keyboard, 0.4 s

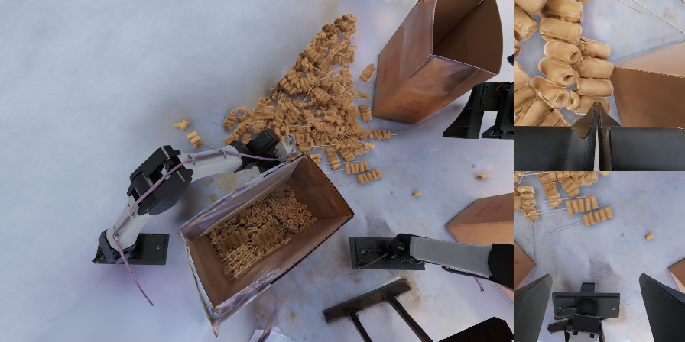R 467 414 213, -1 89 46, 100 2 -2, 87. L 71 777 216, 66 75 -5, 29 -32 -90, 0. Camera 830, -1 96 28, 100 1 0

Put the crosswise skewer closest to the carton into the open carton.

L> a1 f22 s2
